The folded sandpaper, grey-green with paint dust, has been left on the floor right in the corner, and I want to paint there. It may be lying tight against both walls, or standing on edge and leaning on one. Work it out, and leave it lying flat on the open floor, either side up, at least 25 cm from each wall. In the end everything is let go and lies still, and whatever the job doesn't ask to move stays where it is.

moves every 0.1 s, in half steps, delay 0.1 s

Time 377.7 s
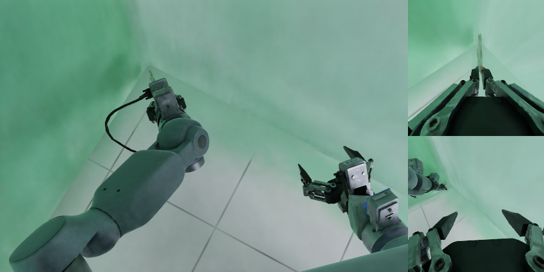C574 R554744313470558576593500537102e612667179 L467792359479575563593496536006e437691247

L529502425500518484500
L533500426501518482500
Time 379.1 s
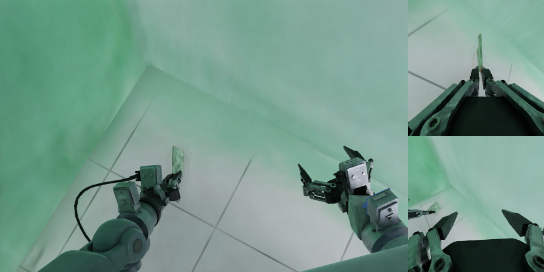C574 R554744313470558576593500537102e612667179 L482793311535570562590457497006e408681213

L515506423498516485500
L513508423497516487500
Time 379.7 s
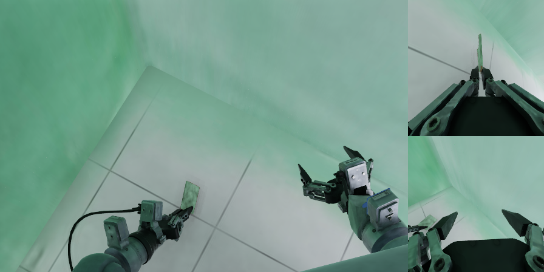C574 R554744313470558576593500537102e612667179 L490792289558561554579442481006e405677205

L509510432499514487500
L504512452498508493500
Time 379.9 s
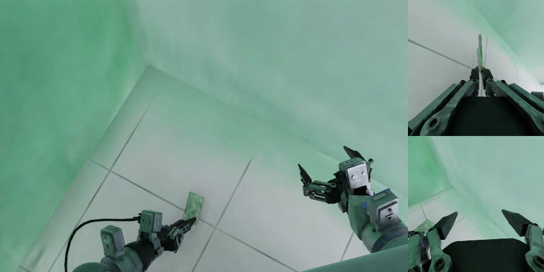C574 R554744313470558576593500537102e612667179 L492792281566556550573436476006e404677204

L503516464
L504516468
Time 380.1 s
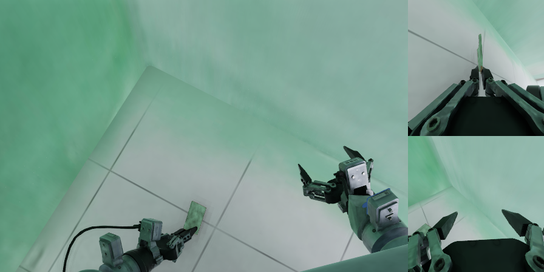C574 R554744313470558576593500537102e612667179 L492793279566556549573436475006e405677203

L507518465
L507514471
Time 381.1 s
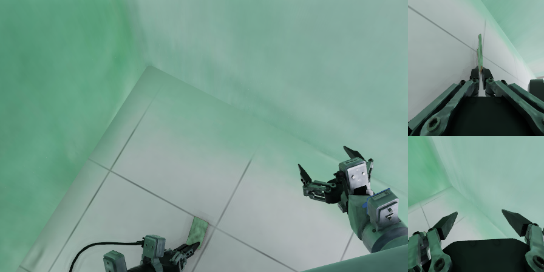C574 R554744313470558576593500537102e612667179 L493798271566556549573436475007e407679200

L501504496
L501502496
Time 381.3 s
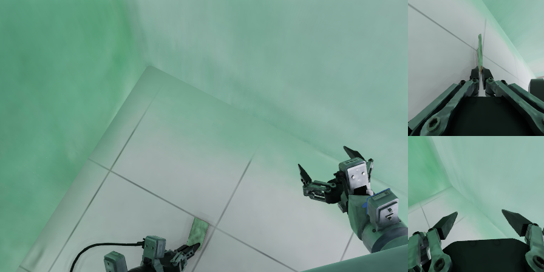C574 R554744313470558576593500537102e612667179 L493798270566556549573436475007e408679200

L503502497
L503502497
hold
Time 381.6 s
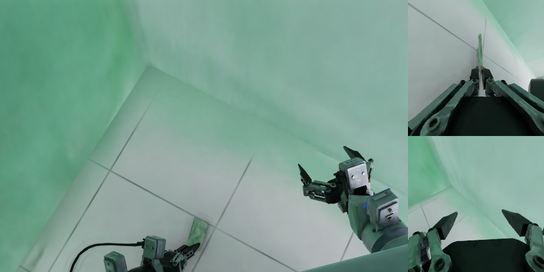C574 R554744313470558576593500537102e612667179 L494799270566556549573436475007e408679200

hold
L500500498500500500514
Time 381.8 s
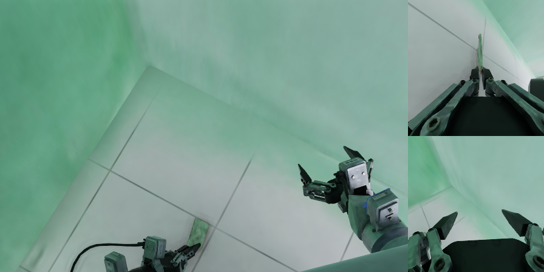C574 R554744313470558576593500537102e612667179 L494799270567556549573436475007e408679200

L500500500500500500513
L500500500500500500510
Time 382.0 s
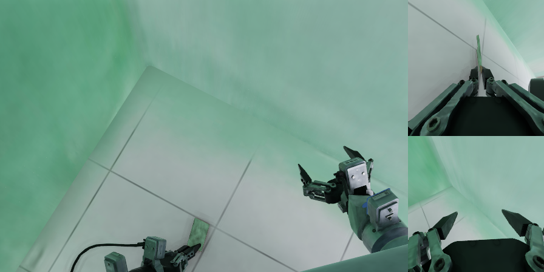C574 R554744313470558576593500537102e612667179 L494799270567556549573436475012e408679200

hold
hold
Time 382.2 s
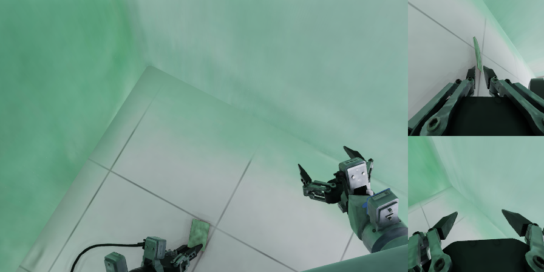C574 R554744313470558576593500537102e612667179 L494799270567556549573436475018e408679200

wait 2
L493494496
L486490490
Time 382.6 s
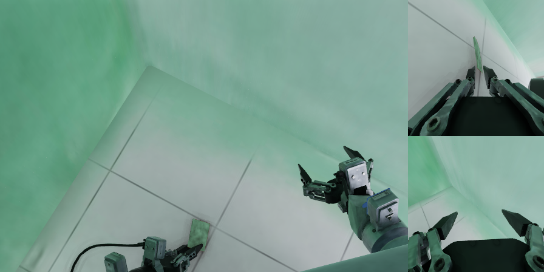C574 R554744313470558576593500537102e612667179 L494799270567556549573436475018e407679200

L470478480
L463466474
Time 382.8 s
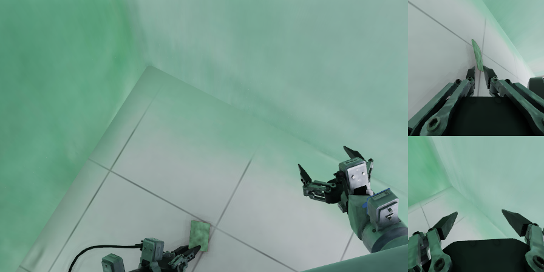C574 R554744313470558576593500537102e612667179 L491797268567557549573436475018e405676198

L458436471
L462410472
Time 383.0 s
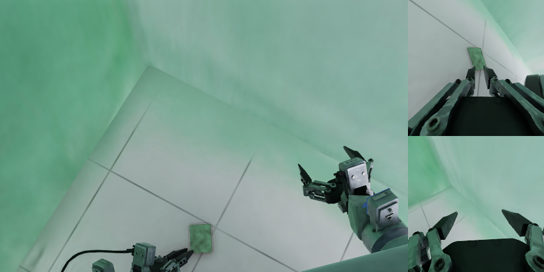C574 R554744313470558576593500537102e612667179 L486792264566557549573436476018e401670196

L481438485
L502474499
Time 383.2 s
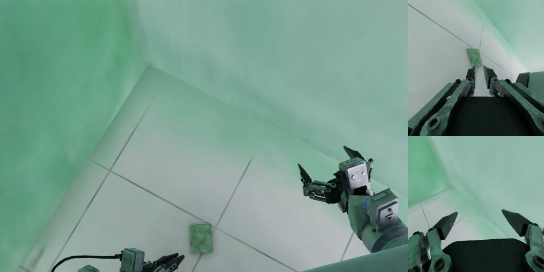C574 R554744313470558576593500537102e612667179 L483786263566557549573436475018e397666195

L508494502
hold
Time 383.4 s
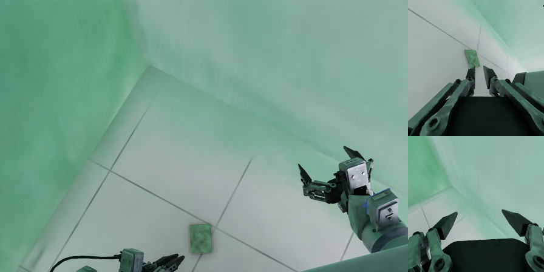C574 R554744313470558576593500537102e612667179 L484784262567556549573436475018e397664194

hold
hold
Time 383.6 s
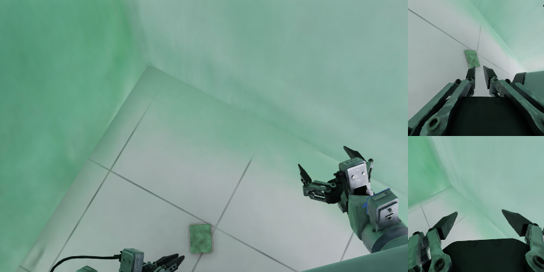C574 R554744313470558576593500537102e612667179 L484784262567556549573436475018e397664194

hold
hold
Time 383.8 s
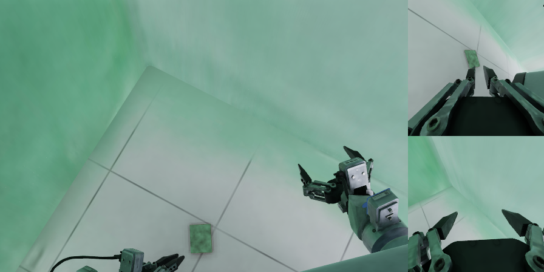C574 R554744313470558576593500537102e612667179 L484784262567557549573436475018e397664194

hold
hold
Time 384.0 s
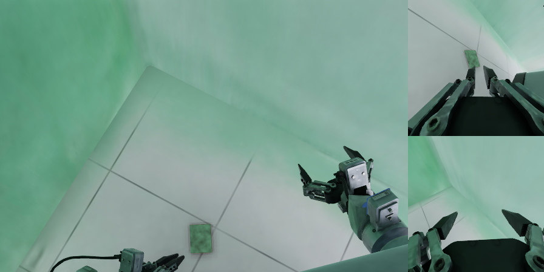C574 R554744313470558576593500537102e612667179 L484784263567556549573436475018e397664194

hold
hold
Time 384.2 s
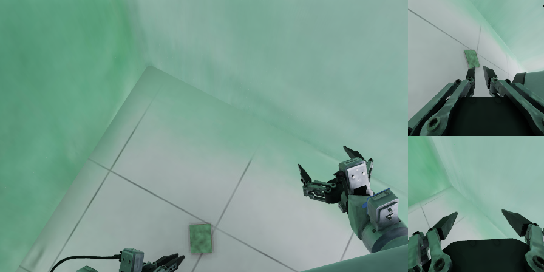C574 R554744313470558576593500537102e612667179 L484784263567556549573436475018e397664194

hold
hold
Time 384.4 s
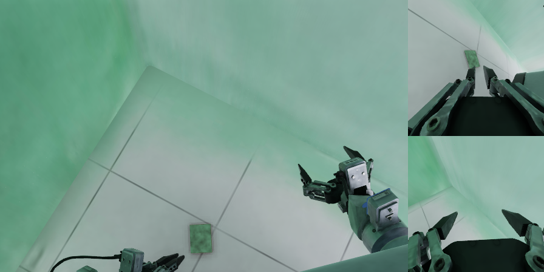C574 R554744313470558576593500537102e612667179 L484784263567556549573436475018e397664194

hold
hold
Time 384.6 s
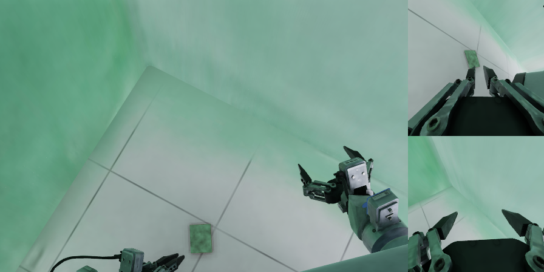C574 R554744313470558576593500537102e612667179 L484784263567556549573436475018e397664194

done
